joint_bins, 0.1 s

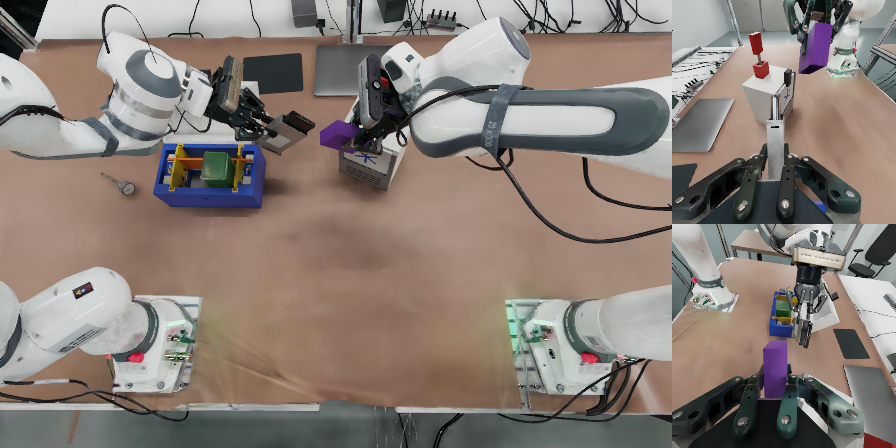R joints 2 3 50 -125 42 156 -77, 386 19 315, 8 62 -78, 99 2 12, 31. L joints 35 3 -55 -134 -64 135 117, 465 206 232, 0 -72 -69, -100 0 0, 25. Camera -16 32 933, 31 2 -95, 0 -100 -2

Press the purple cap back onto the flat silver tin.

128 135 128 132 130 134 128 0 128 128 128 128 128 128 128 0
